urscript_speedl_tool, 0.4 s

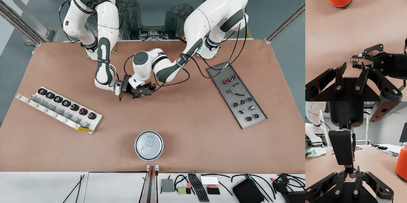R -65 800 357, 96 22 -15, -16 1 -99, 36. L -59 778 362, 0 100 1, -99 0 17, 57. Camera 943, -2 94 33, 100 2 0

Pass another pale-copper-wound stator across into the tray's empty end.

speedl(in_tool([-0.001, -0.001, 0.001, 0.00, -0.01, -0.01]), a=5) # right
rq_move(255) # right
speedl(in_tool([-0.003, -0.001, 0.027, 0.00, 0.00, 0.00]), a=5) # left
rq_move(89) # left
